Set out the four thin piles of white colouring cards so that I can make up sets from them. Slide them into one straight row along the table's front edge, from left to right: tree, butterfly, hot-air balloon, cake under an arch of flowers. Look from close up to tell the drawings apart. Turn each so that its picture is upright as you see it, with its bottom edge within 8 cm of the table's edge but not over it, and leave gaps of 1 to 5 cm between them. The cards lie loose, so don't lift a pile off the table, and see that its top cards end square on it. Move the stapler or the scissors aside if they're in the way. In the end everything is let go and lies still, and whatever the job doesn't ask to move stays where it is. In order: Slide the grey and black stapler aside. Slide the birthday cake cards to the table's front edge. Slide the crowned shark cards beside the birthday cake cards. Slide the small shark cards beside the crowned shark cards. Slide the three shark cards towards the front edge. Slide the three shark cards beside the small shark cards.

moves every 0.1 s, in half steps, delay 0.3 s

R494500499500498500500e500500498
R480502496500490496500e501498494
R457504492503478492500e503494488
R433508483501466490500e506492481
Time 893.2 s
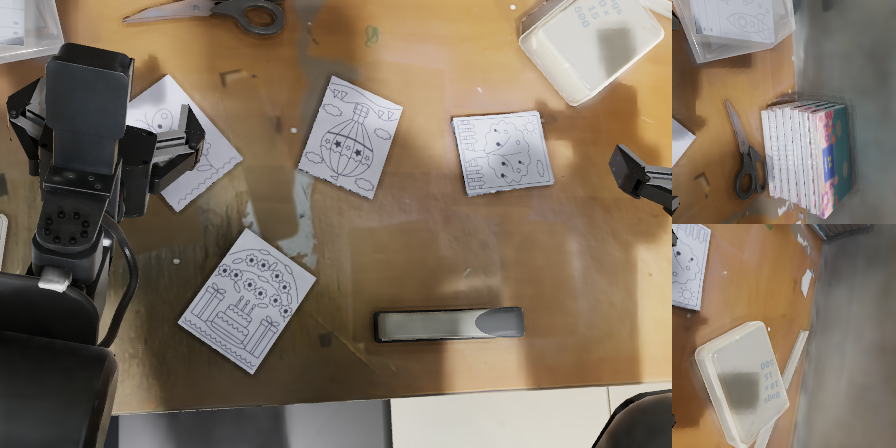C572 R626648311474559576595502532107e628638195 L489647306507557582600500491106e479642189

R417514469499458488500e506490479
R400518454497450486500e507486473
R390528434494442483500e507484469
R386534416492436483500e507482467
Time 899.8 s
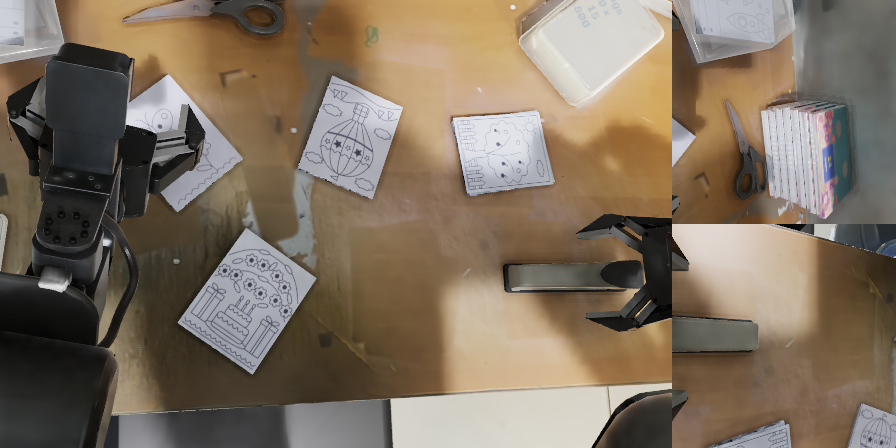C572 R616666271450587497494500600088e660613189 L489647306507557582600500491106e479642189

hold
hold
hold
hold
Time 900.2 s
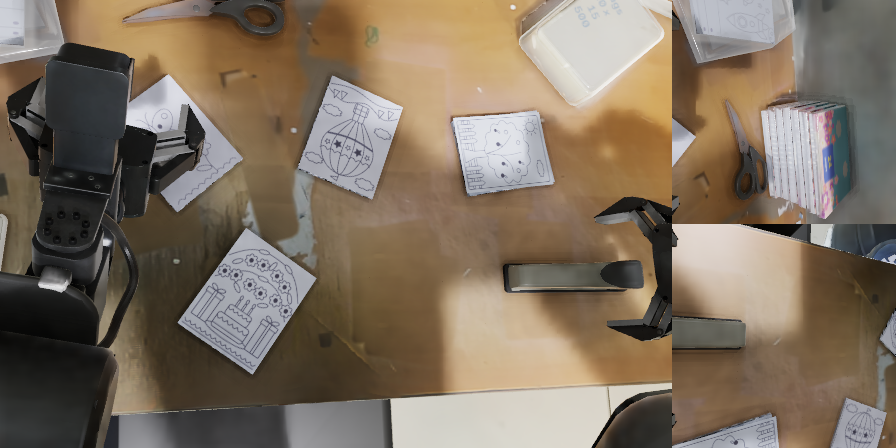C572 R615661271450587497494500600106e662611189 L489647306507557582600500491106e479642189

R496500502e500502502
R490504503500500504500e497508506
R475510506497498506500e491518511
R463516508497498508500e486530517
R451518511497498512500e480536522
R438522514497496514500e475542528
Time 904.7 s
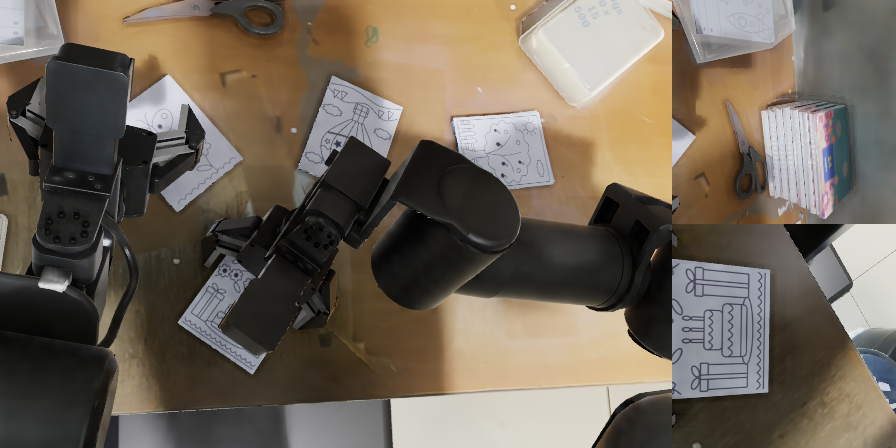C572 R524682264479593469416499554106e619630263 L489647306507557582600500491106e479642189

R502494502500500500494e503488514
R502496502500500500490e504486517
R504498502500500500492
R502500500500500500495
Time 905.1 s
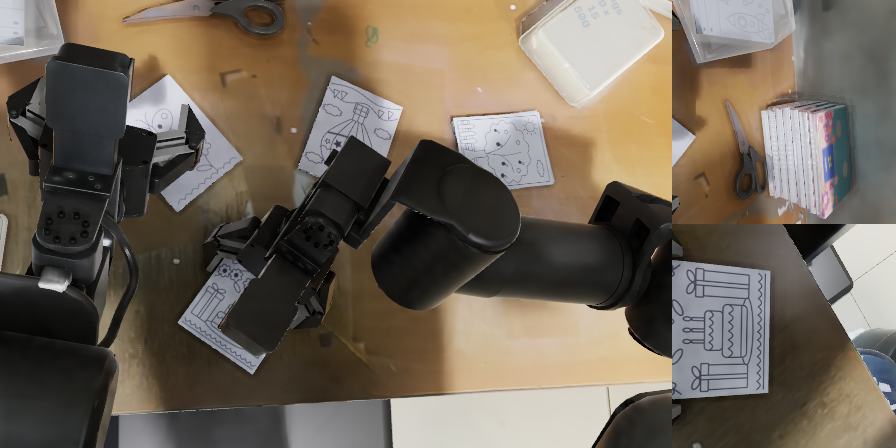C572 R524681264479593469416500555097e619630264 L489647306507557582600500491106e479642189

R502500500500500500495
R502500500500500500495
R502500500500500500505
hold
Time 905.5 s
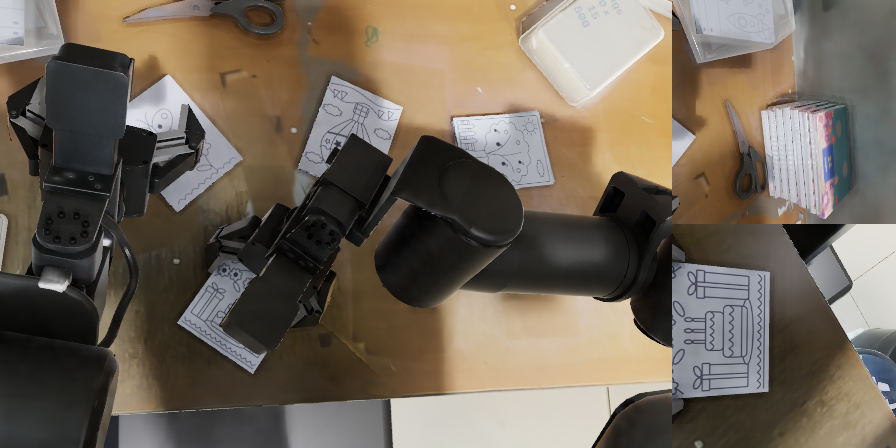C572 R524681264479593469416499554094e620628265 L489647306507557582600500491106e479642189

hold
R506500501
R514500501500496500500
R528500501500490500500
R540500502500486498500
R558500504500482498500
R568500503500478500500
R574500504500476500500e559464512
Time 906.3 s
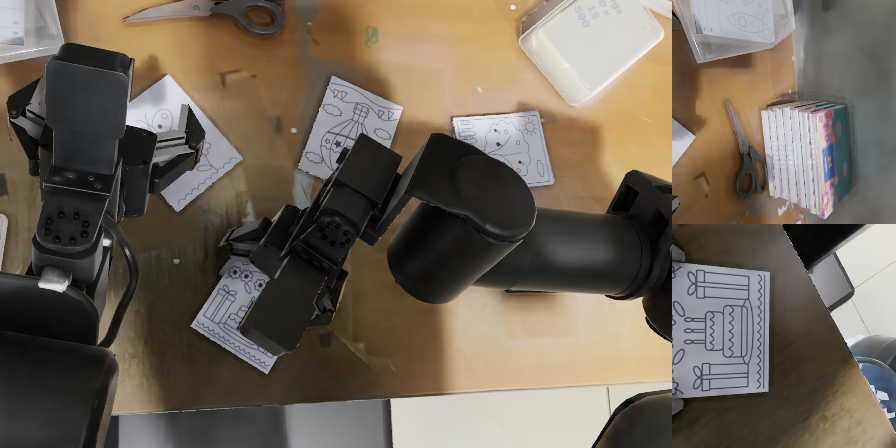C572 R528681264481593468413499550094e623627266 L489647306507557582600500491106e479642189

R574500504500476500500e555460512
R556500506502484498500
R554500504502484498500
R564500499500476500500
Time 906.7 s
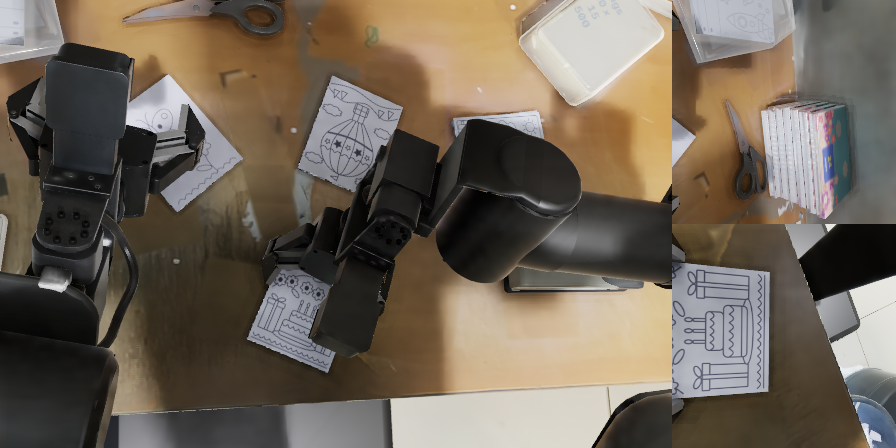C572 R542681264486592464406500535094e634622267 L489647306507557582600500491106e479642189

R554500502500484500500
R554500504500484498500
R564500501500478500500
R550502503500484498500
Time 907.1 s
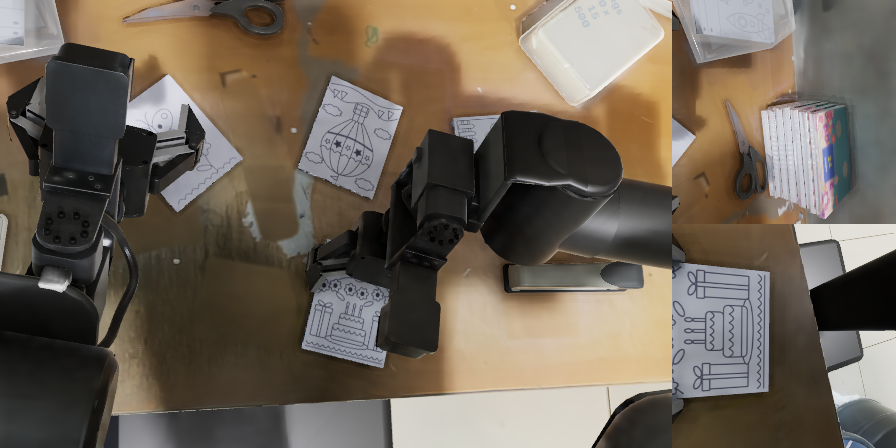C572 R554681264491593463402499522094e642616267 L489647306507557582600500491106e479642189

R548502503500486498500
R558500500500480500500e528468501
R542502504500488498500e520474502
R530500505500492498500
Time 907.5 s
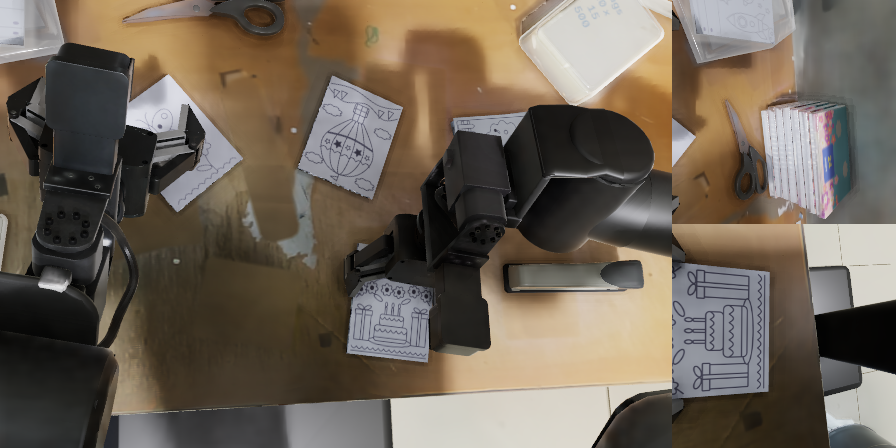C572 R565681264496593463400500509094e648612266 L489647306507557582600500491106e479642189

R534500499500488500500
R532502501500490500500
R522502502
R510500503500498500514
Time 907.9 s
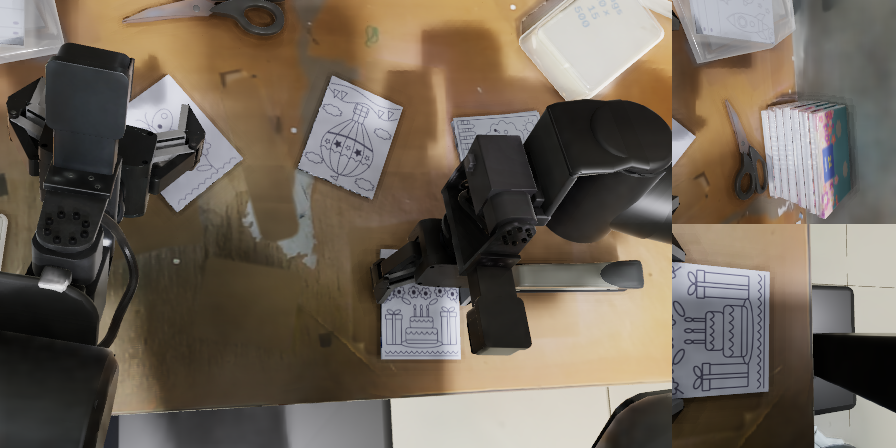C572 R573680264500593462400499499094e652608266 L489647306507557582600500491106e479642189

R504500502500498500506
R500488504500500500510
R499478508500500498505
R500470522
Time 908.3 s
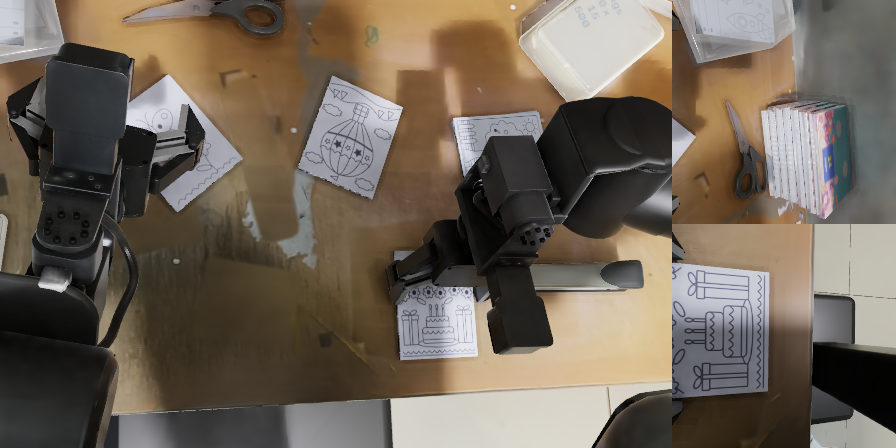C572 R577681264501593462400499495098e654606265 L489647306507557582600500491106e479642189

R499468532e498476520
R498482524e498480516
R499496510
hold
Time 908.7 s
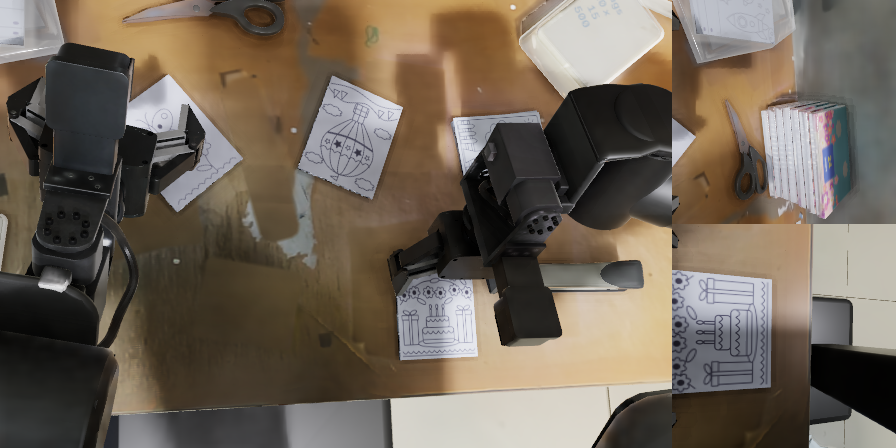C572 R577676267502592462400500495105e654604267 L489647306507557582600500491106e479642189

hold
hold
R500500502500502500500e502500498
R499502510502510500500e504498496
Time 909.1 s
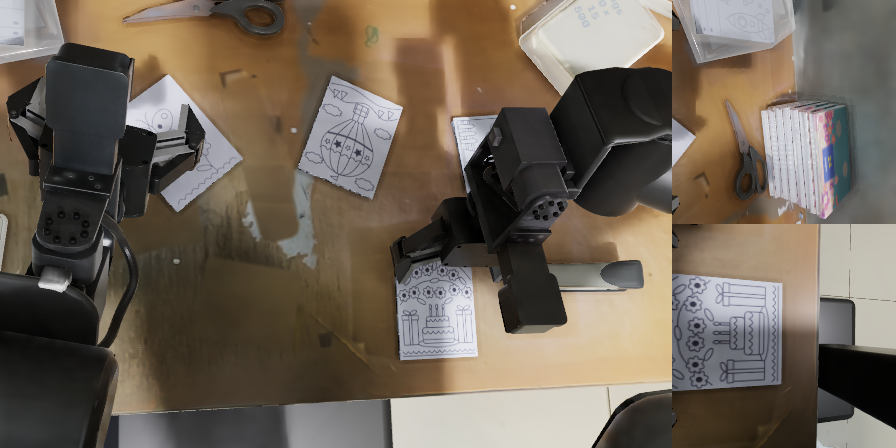C572 R577674269502593463400500495106e654602268 L489647306507557582600500491106e479642189

R498504522502522498500e509498495
R503506530505530494500e511496491
R506508541505538494500e513496487
R511510549507546493500e518496486
R518510558509552491500e518494484
R526510563509554491500e520492484
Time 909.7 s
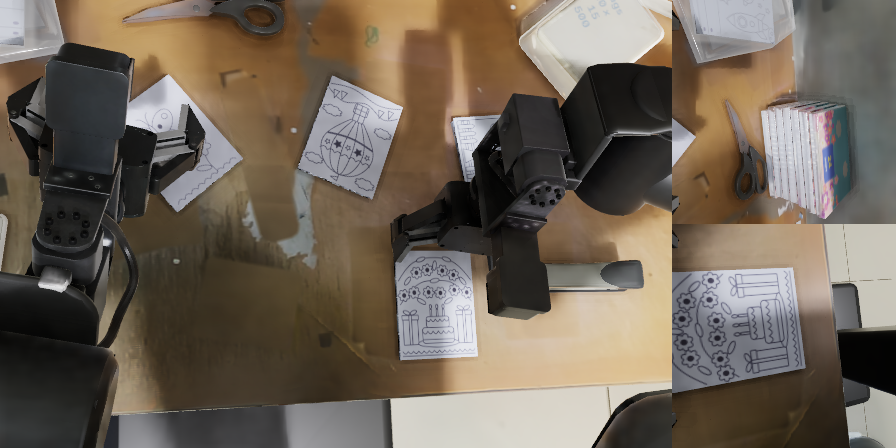C572 R577676274498594465401502513106e655602267 L489647306507557582600500491106e479642189

R535510568511558491500e520492482
R545508571513560489500e520492480
R555506570513558487500e520492482
R564504567513556487500e518490482
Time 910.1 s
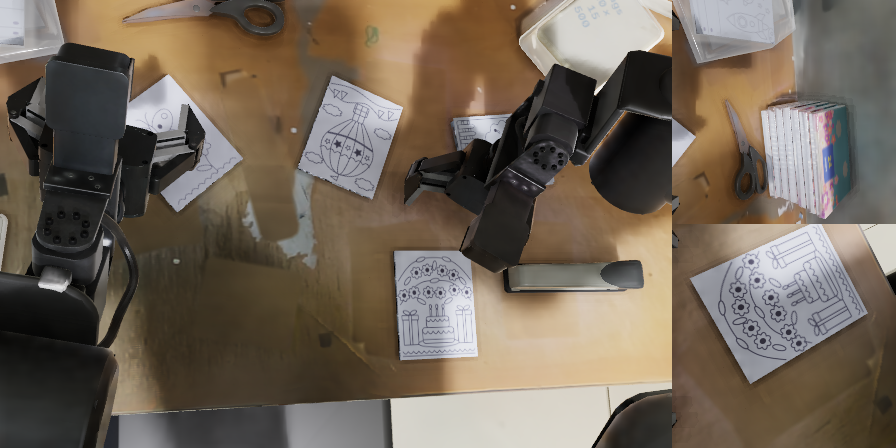C572 R581678287491596473414506550106e659600264 L489647306507557582600500491106e479642189

R570502561513554487500e518490482
R573498554513550487500e518490482
R572496544513546489500e516490484
R565496535511540489500e514492485
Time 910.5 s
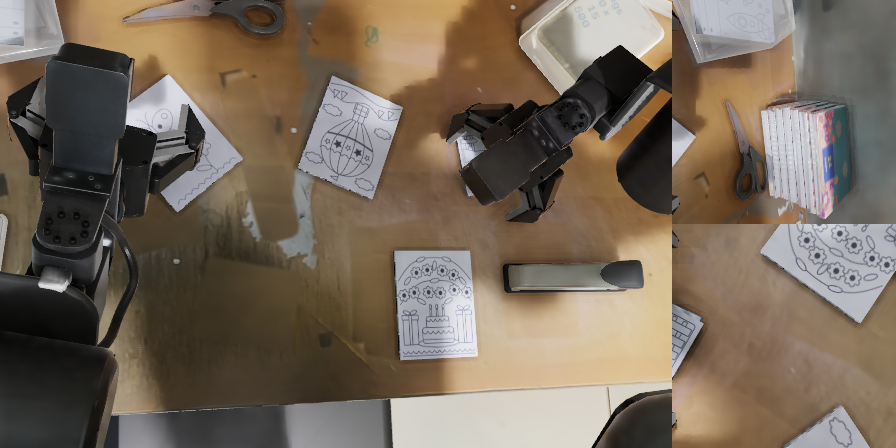C572 R593679302492599487444506582106e663599260 L489647306507557582600500491106e479642189

R556496526507532491500e509494489
R542494518507522493500e507496493
R527496511504514496500e505496494
R510498503e502498496
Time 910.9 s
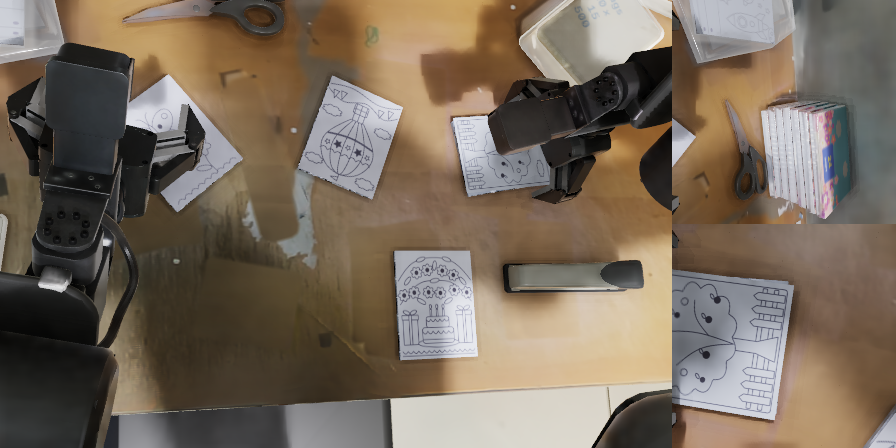C572 R607679311497600497473502596106e666597258 L489647306507557582600500491106e479642189

R504500500
hold
hold
hold
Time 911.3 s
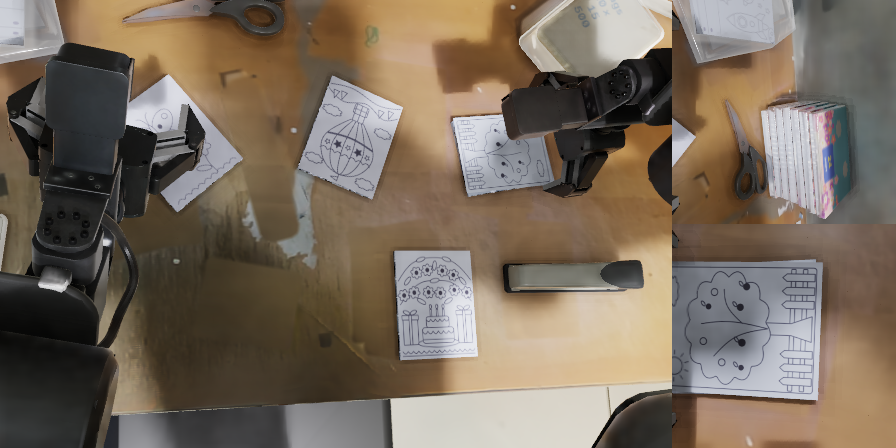C572 R611678313500600500481500598106e666596257 L489647306507557582600500491106e479642190

L506502503e500500502
L521504510500502498500e499504510
L546508521501506494500e500506522
L567512529499508492500e499510534
L587516531497512490500e498510544
L601518530497514490500e497510550
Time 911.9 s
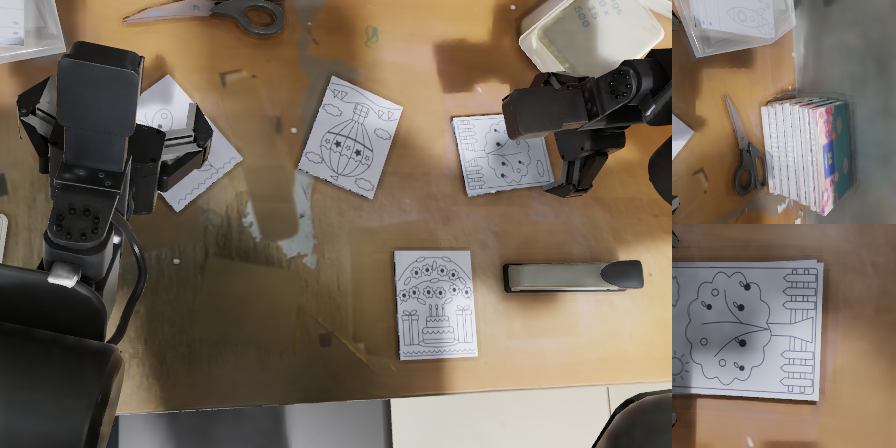C572 R611678313500600500481500598106e666596256 L492648307508557582600499491106e479642191

L612522526495514489500e496510554
L619524516491514491500e496508562
L618528508488514495500e495506566
L613532497486514501500e495504568
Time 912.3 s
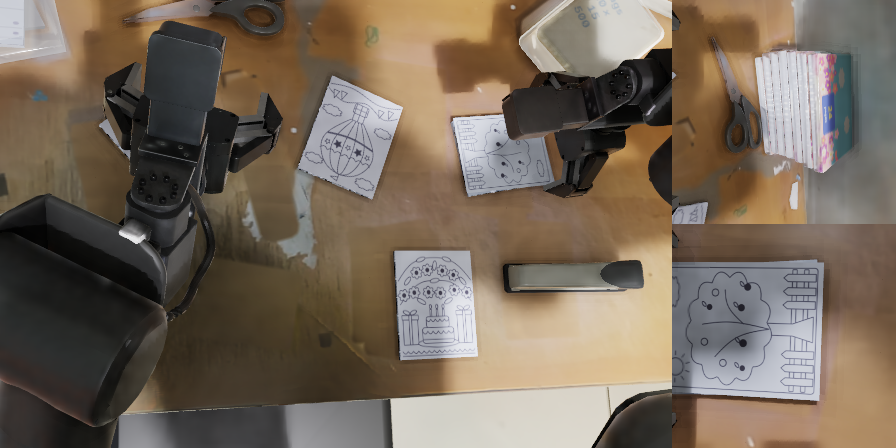C572 R611678313500600500481500598106e666596256 L510651313519558580598491483106e479644200

L604540486483514504500e495500568
L591542479481514508500e495498564
L571548471481512512500e496494560
L553546469482510514500e495492554
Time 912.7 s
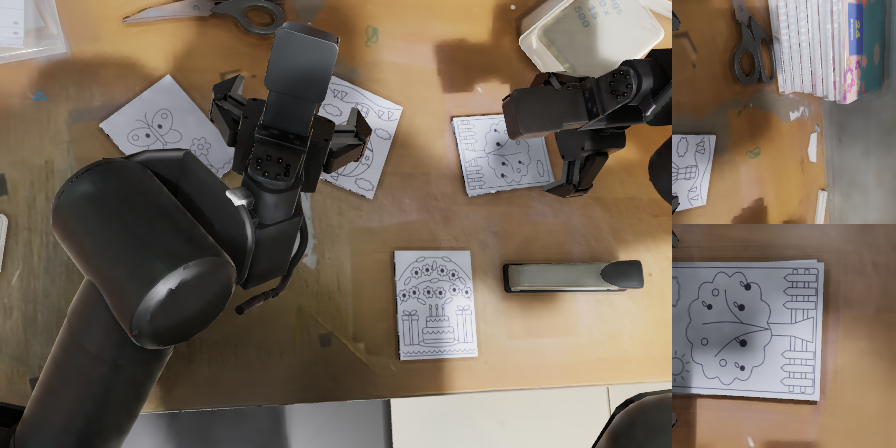C572 R611678313500600500481500598106e666596256 L533658313526565572596487476106e478645212

L538548466482510518500e495492548
L523542470484508518500e496492542
L512536477488506517500e495492534
L504526484493504513500e496494524
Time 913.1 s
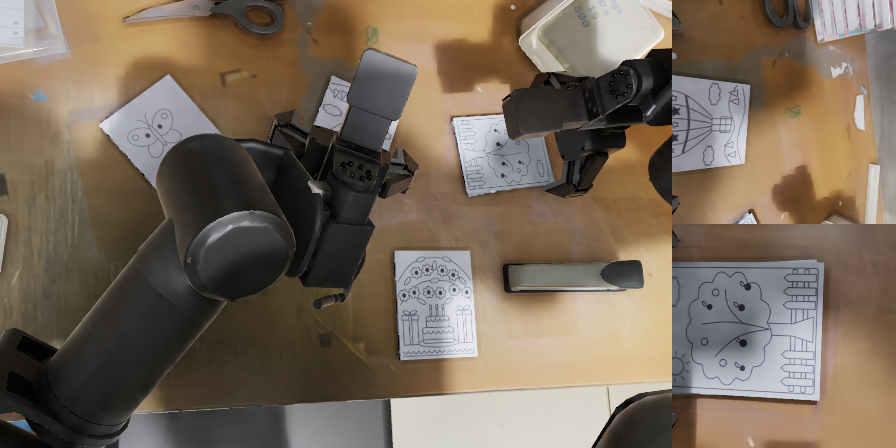C572 R611678313500600500481500598106e666596256 L547668306525576559595492471106e477644224

L501516490495502508500e497496514
L500506496e499498506
hold
hold
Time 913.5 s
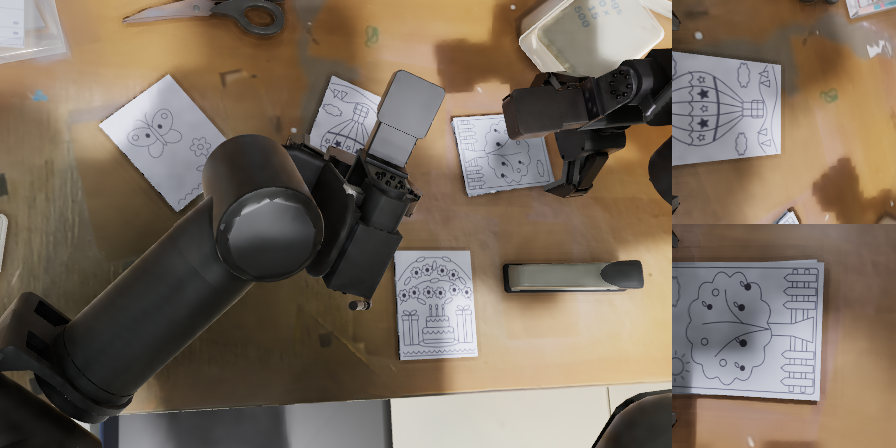C572 R611678313500600500481500598106e666596256 L549674302518583552595499468106e477643230

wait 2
L502512516
L505522529
L505520531
L506516525
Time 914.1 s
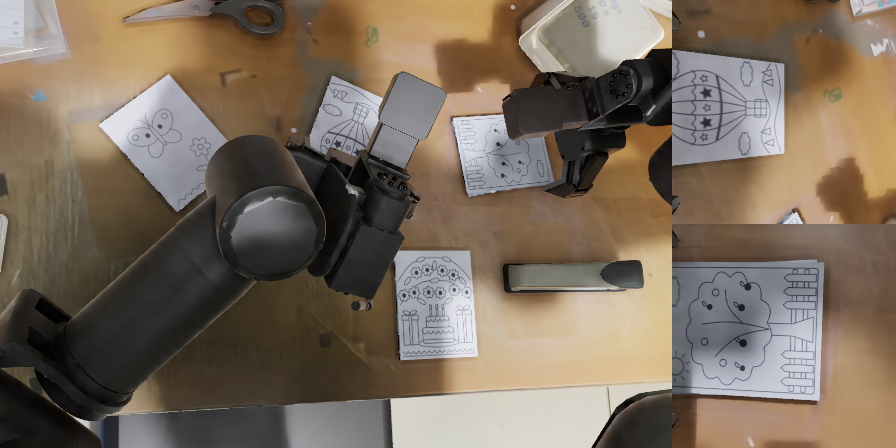C572 R611678313500600500481500598106e666596256 L549675302518584552595500468106e477642231

L506512521
L505508515
L505506513500498500495e494492517
L505506513500498500495e492492519
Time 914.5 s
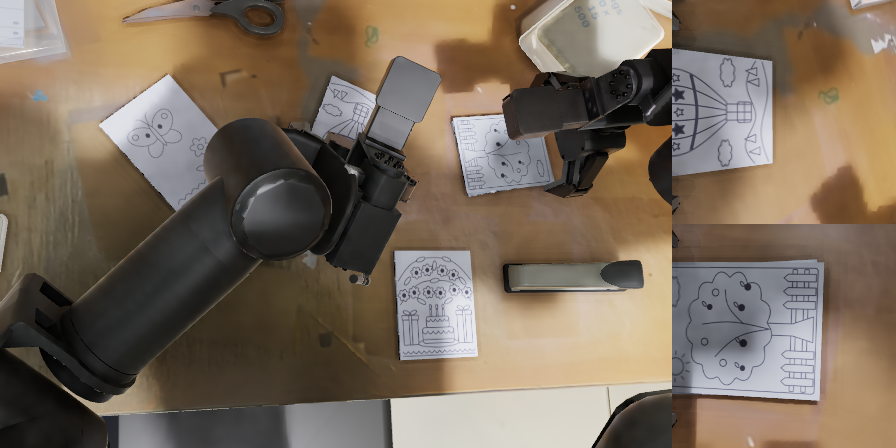C572 R611678313500600500481500598106e666596256 L550679307518584552595500468106e477642234

L501506512500500502495
L501504508
L502500502500500500495
L502496496500502500495
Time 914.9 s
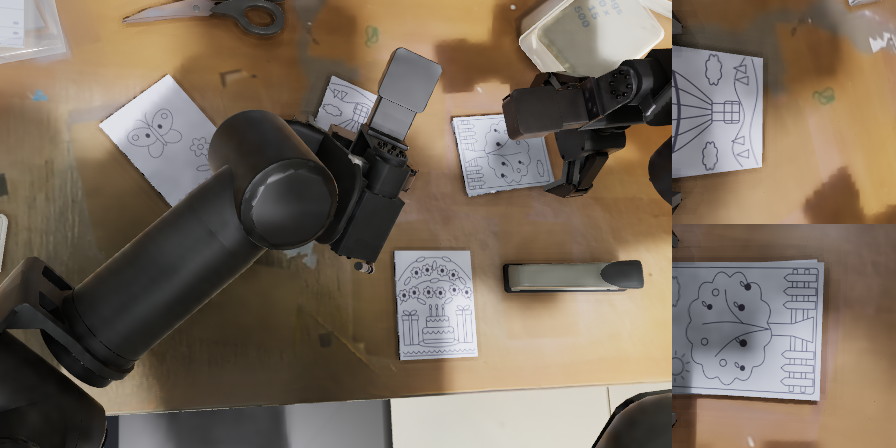C572 R611678313500600500481500598106e666596256 L551681310517584552595500469103e477641237

L500494496500502500491
L498494496500500500493
L498496498502500500490
L498500498500500500493e485494507
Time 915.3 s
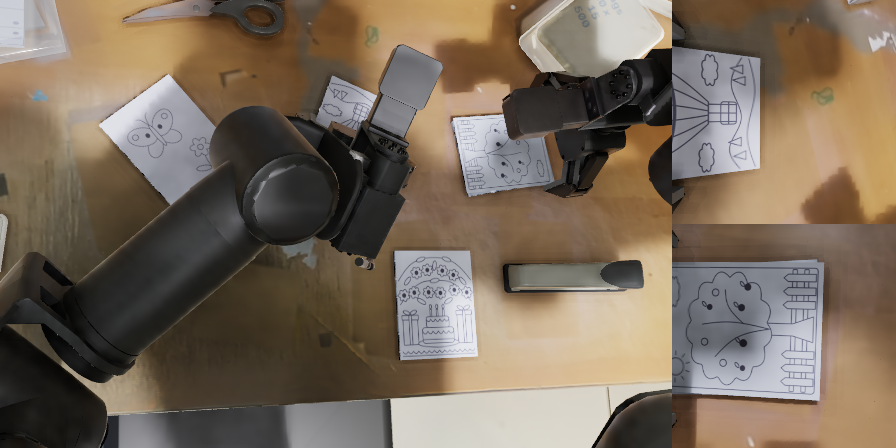C572 R611678313500600500481500598106e666596256 L551681310517584551595500468097e477640238

L498502498500500500495e487494507
L498502500500500500495
L500502500500500500495
L500502500500500500505
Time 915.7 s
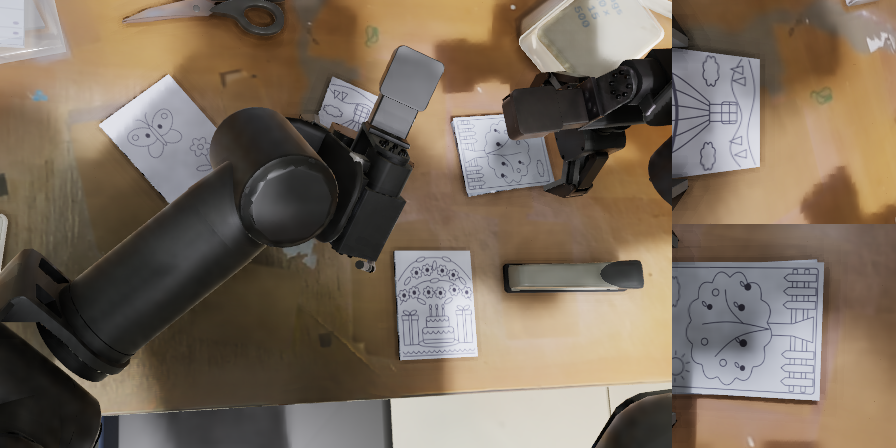C572 R611678313500600500481500598106e666596256 L551680310517584552595500468092e476640238

L498500498500502500500
L498498496500506500500
L497500490500512500500
L495500487500518500500
L494498483500524500500
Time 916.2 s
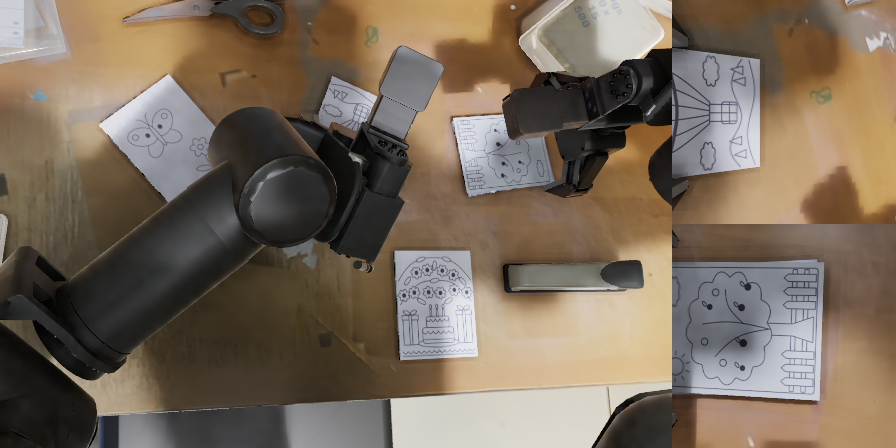C572 R611678313500600500481500598106e666596256 L551680310518584552594500467091e475639239

L490498479500530502500
L488500477502532502500
L488500477502534500500
L488500477500534500500
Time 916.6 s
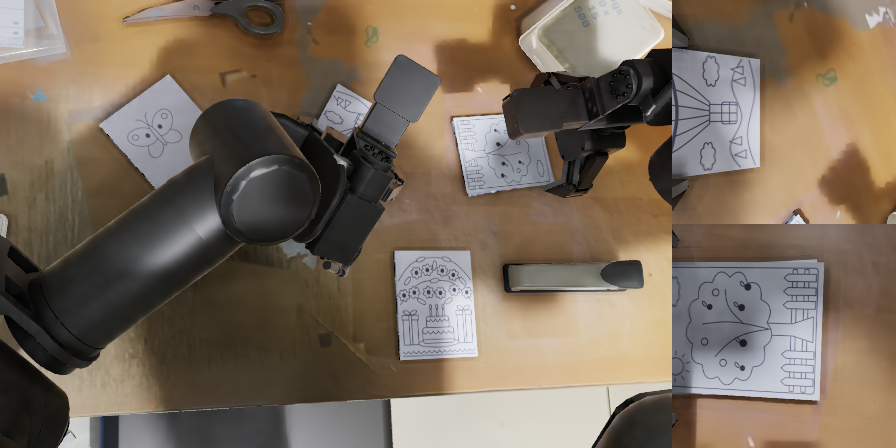C572 R611678313500600500481500598106e666596256 L550680307526584548589499453092e469637240

L488500479500534502500
L490500479502532502500
L490500479502530502500
L490500479500530502500
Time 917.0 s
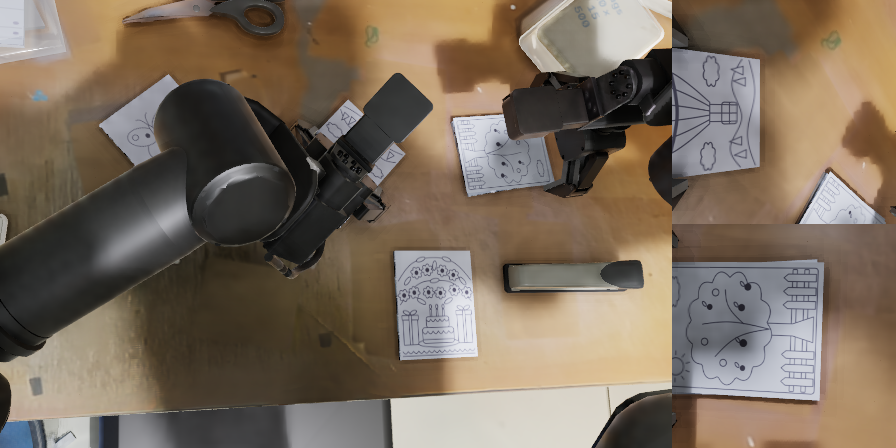C572 R611678313500600500481500598106e666596256 L549680302538583540574499433091e460631243

L490500481500530502500
L490500481502530502500
L490500481502530500500
L490500481500530500500
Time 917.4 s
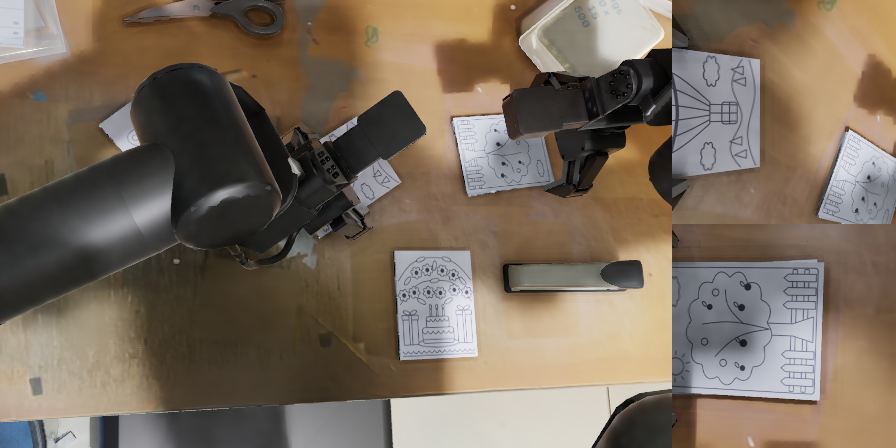C572 R611678313500600500481500598106e666596256 L547680298545584531557499418091e453625246

L490500481500530502500
L492500479500532502500
L492500479500532502500
L490500479502534502500
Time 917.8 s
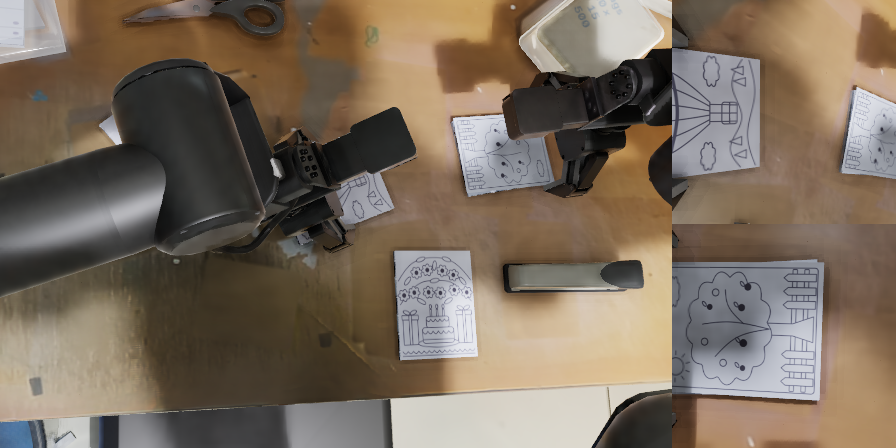C572 R611678313500600500481500598106e666596256 L545680294551583520538499408091e447618249

L490500477502536500500
L488500479500536500500
L488500479500536502500
L490500481502536502500
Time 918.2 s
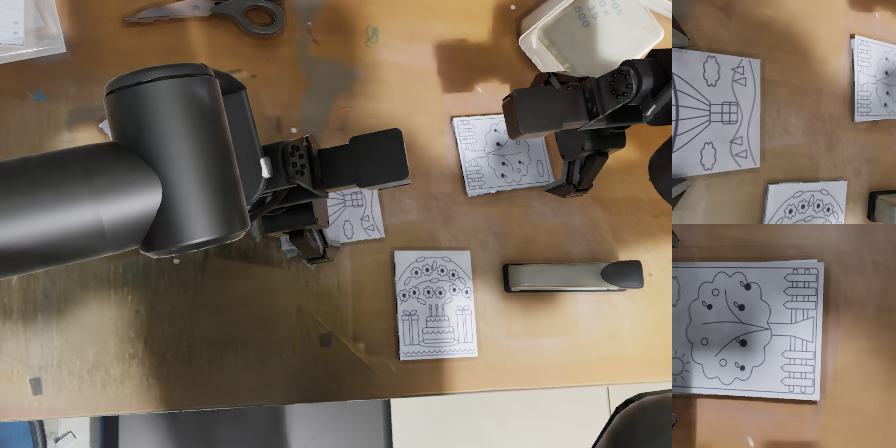C572 R611678313500600500481500598106e666596256 L544680289554584507514500401091e444611252

L492500479500536500500
L492500481500536500500
L490500481502536500500
L492500479502538500500
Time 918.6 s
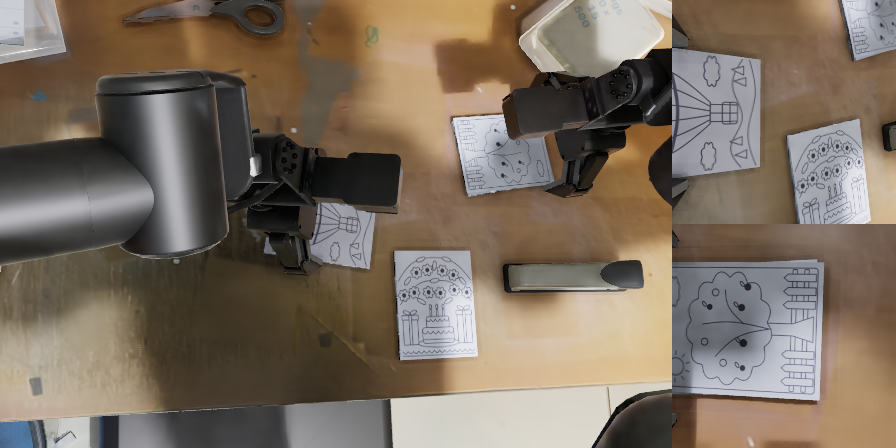C572 R611678313500600500481500598106e666596256 L543680284554584492486500401091e442606255

L494500479500538502500
L498500482500536502500
L500500480500538500500
L502500480500538500500
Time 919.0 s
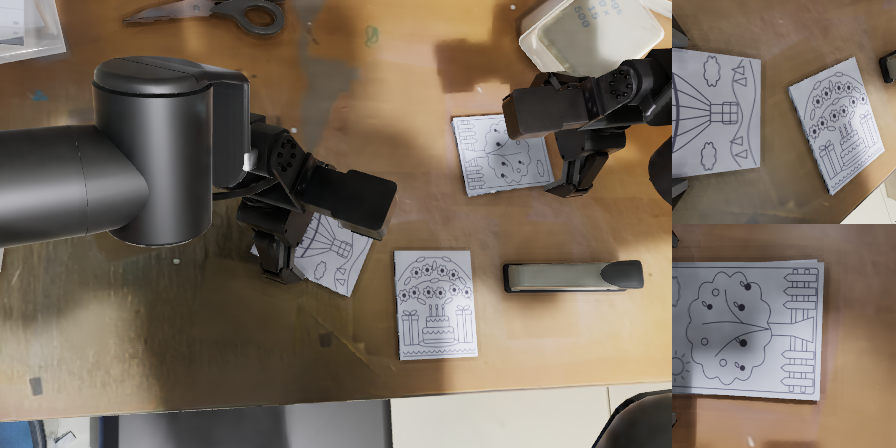C572 R611678313500600500481500598106e666596256 L541680279550584478459500409091e442603257

L502500480500536500500
L504500480502538500500
L506500481502538500500
L508500479500538500500
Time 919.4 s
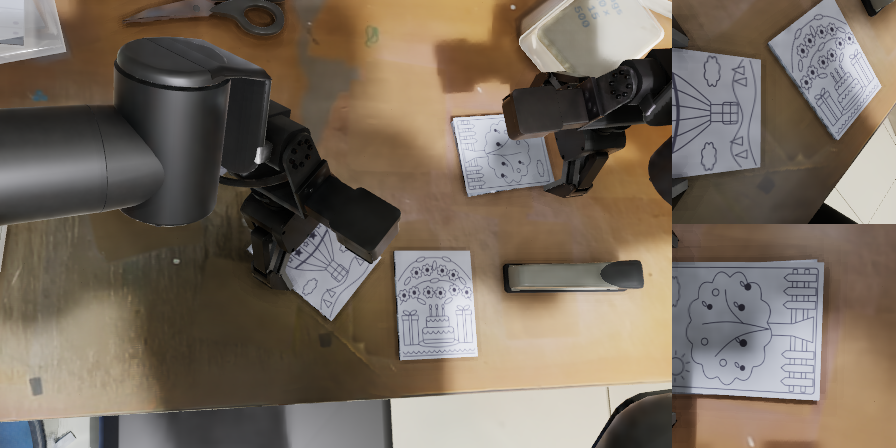C572 R611678313500600500481500598106e666596256 L541680275542584464436499423091e445602262

L508500479500538500500
L510500481500538500500
L512500481500538500500
L512500479502538500500
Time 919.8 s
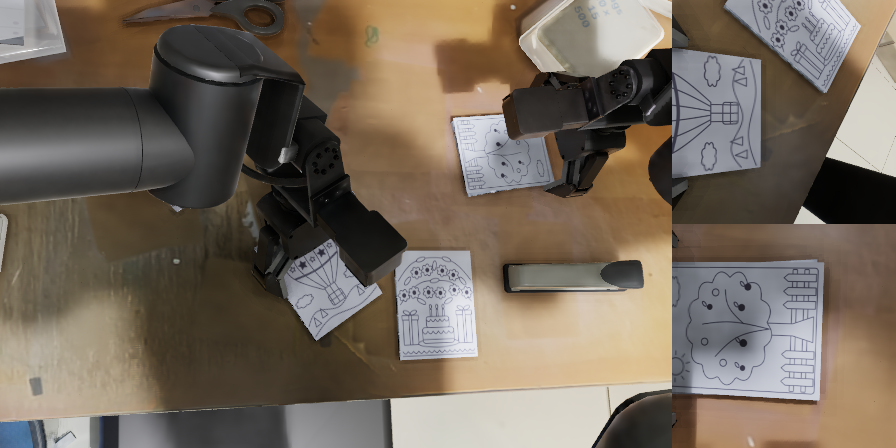C572 R611678313500600500481500598106e666596256 L542680270530584454417500445091e451602267

L512500479502538500500
L512500481500534500500
L512500483500532500500
L507500487500526500500
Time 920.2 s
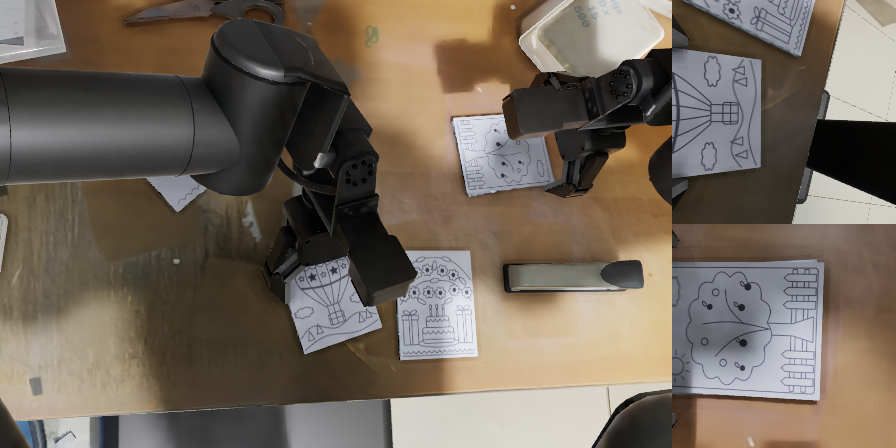C572 R611678313500600500481500598106e666596256 L545680265516584448405500470091e459602272

L507500489500520500500
L505500494502514502500
L504500496502510500500
L500500498500506500514
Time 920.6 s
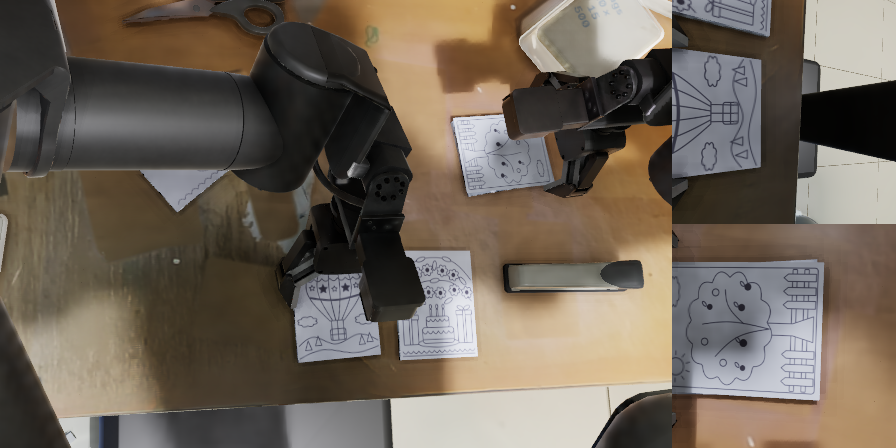C572 R611678313500600500481500598106e666596256 L547680262505583445400500491091e467603276

L498498500500502500506
L499490510500500500512
L500484520500500500507
L499484526500500500505
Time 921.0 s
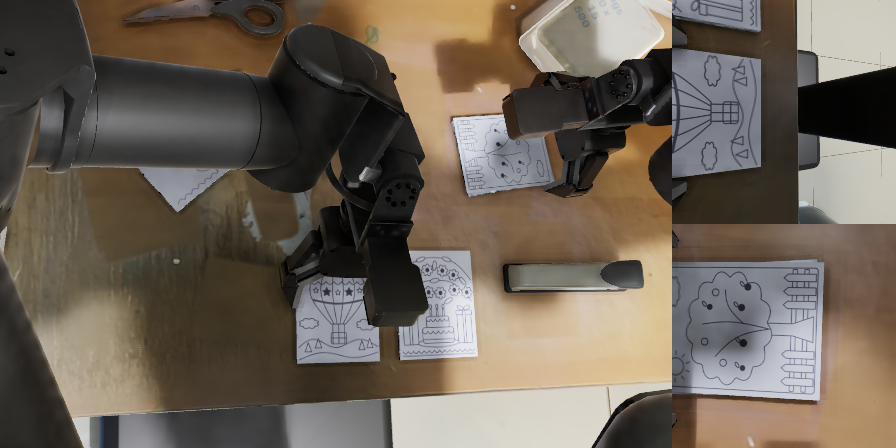C572 R611678313500600500481500598106e666596256 L547680261502584445400500497096e470603277

L500488524
L500492520
L500492516
L501492512
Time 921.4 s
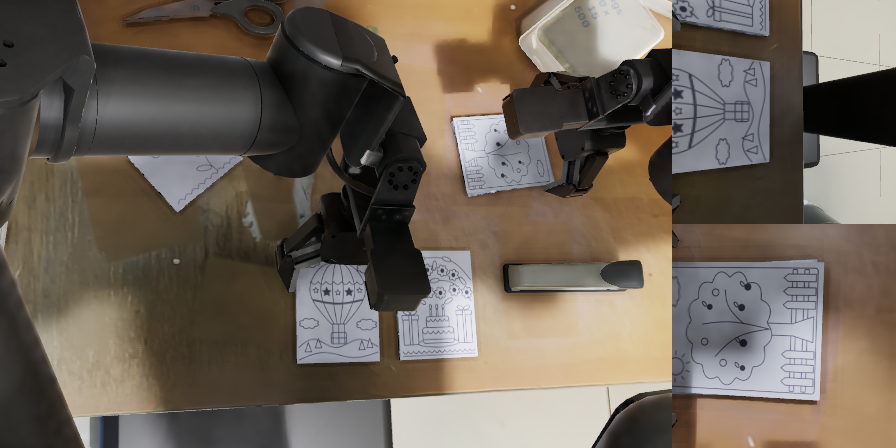C572 R611678313500600500481500598106e666596256 L547678264502583445400500496105e470602277

L501494512
L501494514
L501492514
L501494508
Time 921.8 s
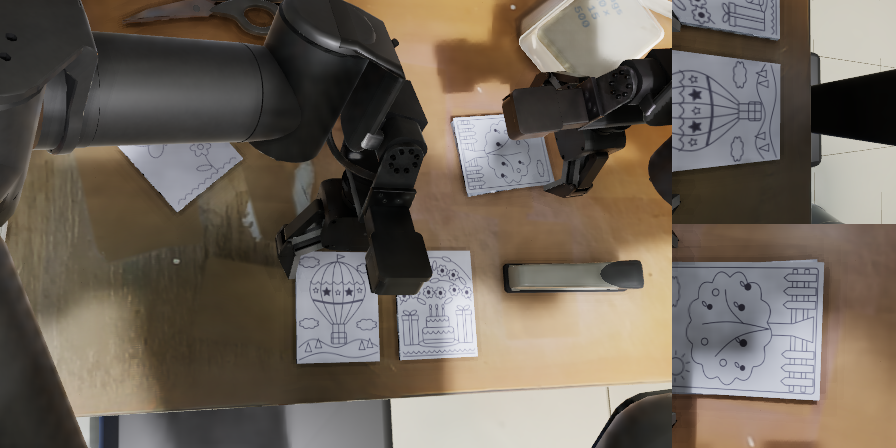C572 R611678313500600500481500598106e666596256 L547677267502583445400500496105e471601278

L502496502
hold
hold
hold
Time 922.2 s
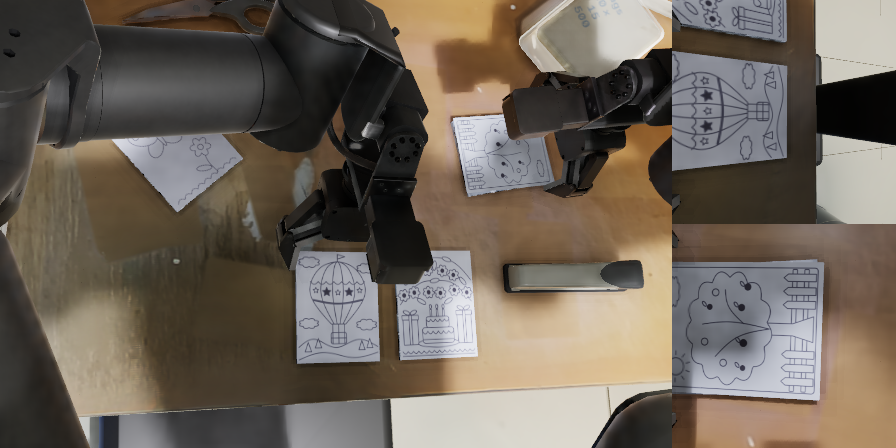C572 R611678313500600500481500598106e666596256 L547676269502584445400500496105e471601278

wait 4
L493502513502494500500e490500497
L469504547504478500500e463498486
L431510589508458503500e430496473
L391514620512444505500e408492456
L358510628516436506500e399488443
L335506622515434508500e400482436
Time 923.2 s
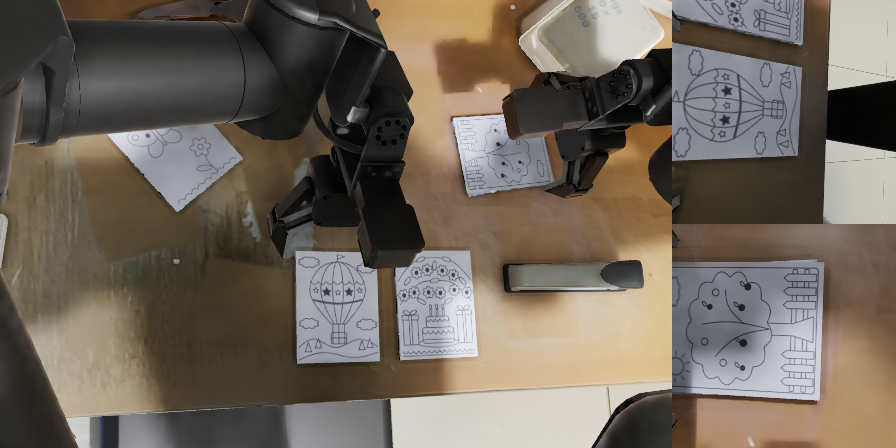C572 R611678313500600500481500598106e666596256 L543676276507585447401500486105e466600276

L329500601515440510500e414480435
L352498573513452509500e433482443
L403496540508470505500e461490464
L460500514502488502500e486496484
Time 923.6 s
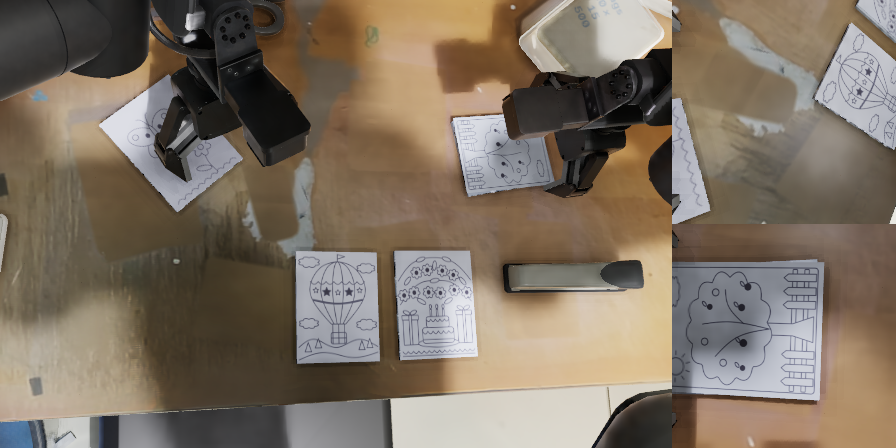C572 R611678313500600500481500598106e666596256 L513677301523590464417500445105e447597266

L492504501
L498504498
L498504498
L498504498
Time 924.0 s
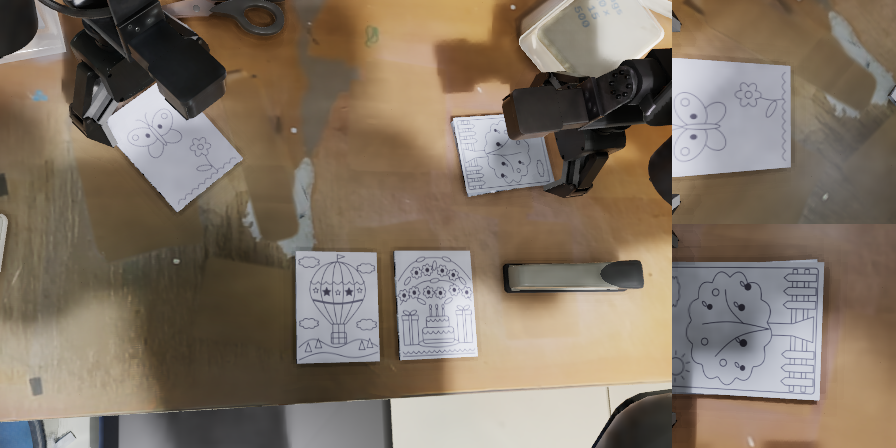C572 R611678313500600500481500598106e666596256 L497676309526593473428500431105e439595259

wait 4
L512508485
L523516472
L523516468
L519512474
L514510479
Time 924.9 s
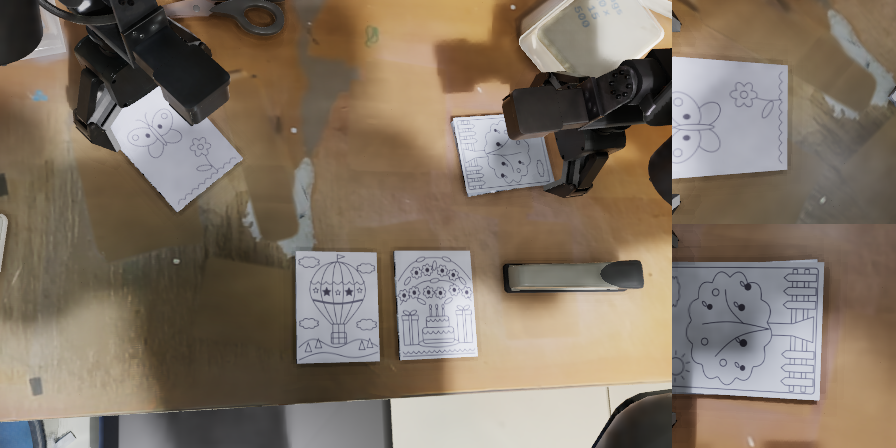C572 R611678313500600500481500598106e666596256 L498678307526593473428500430105e439595259

L512508483
L507506489
L507506491500500500496
L507506491
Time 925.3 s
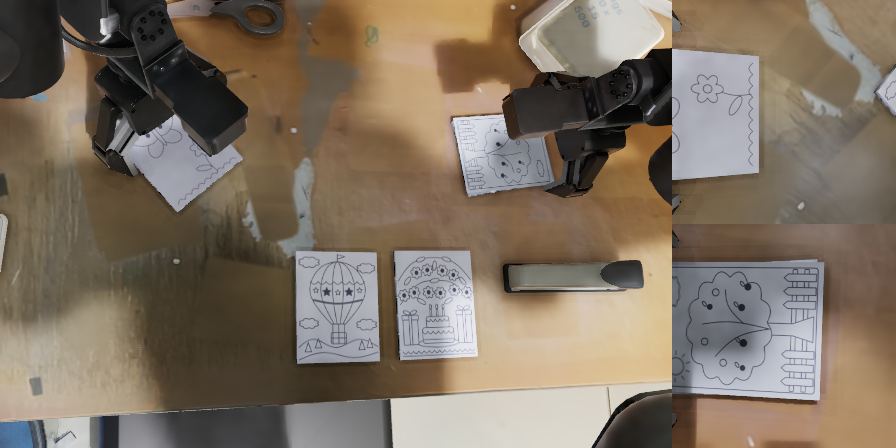C572 R611678313500600500481500598106e666596256 L502680302526593473428500430105e439596257

L505506492
L500500496500500500493
L498496500500500500494
L498494502500500500491
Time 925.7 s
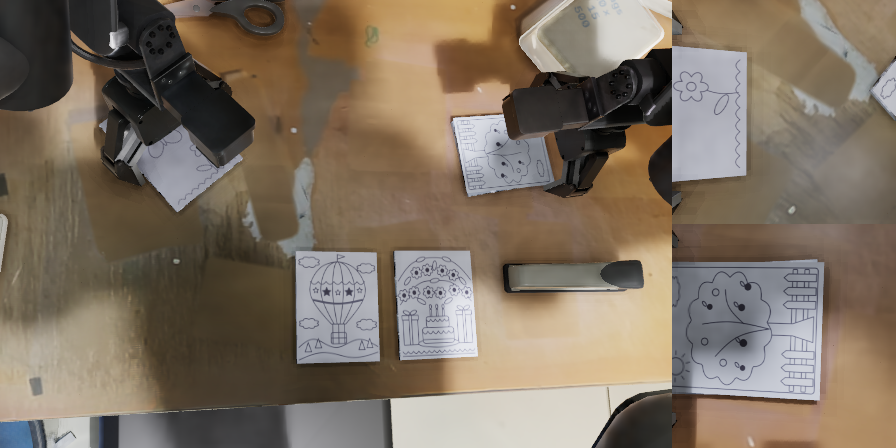C572 R611678313500600500481500598106e666596256 L504682301526593473428500430102e439597257

L500494504500500500493
L500494502500500500489
L500496502502500500491
L500498502502500500493
